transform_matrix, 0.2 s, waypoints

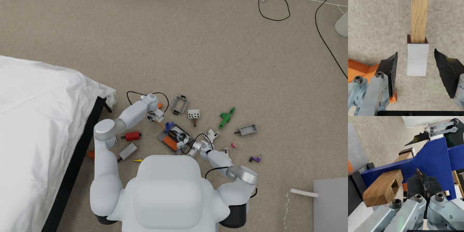R 438 14 98, 53 83 -18, 38 -4 93, 0. L 536 134 68, 0 0 -100, -78 63 0, 45. Camera 43 -14 1495, 34 0 -94, 1 -100 0
right matrix: -0.758 0.377 0.533 0.438 0.560 -0.044 0.827 0.014 0.335 0.925 -0.178 0.098; gripper: 0.000
left matrix: -0.628 -0.778 -0.003 0.536 -0.778 0.628 0.001 0.134 0.001 0.003 -1.000 0.068; gripper: 0.045

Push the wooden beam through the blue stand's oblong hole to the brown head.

right matrix: -0.756 0.378 0.534 0.438 0.562 -0.043 0.826 0.013 0.335 0.925 -0.180 0.098
left matrix: -0.633 -0.774 -0.004 0.537 -0.774 0.633 0.003 0.135 0.000 0.005 -1.000 0.070; gripper: 0.047
